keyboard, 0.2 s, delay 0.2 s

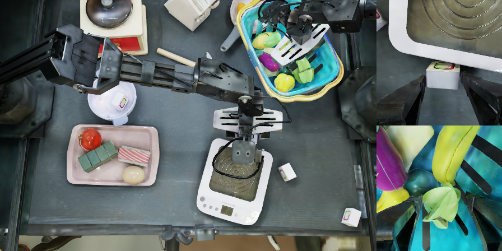R 289 785 370, 22 98 -2, 76 -16 63, 48. L 161 818 183, 19 95 -24, -97 22 8, 42. Camera 848, 1 97 25, 100 -1 0

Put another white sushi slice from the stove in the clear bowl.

L> r1 s1 x10
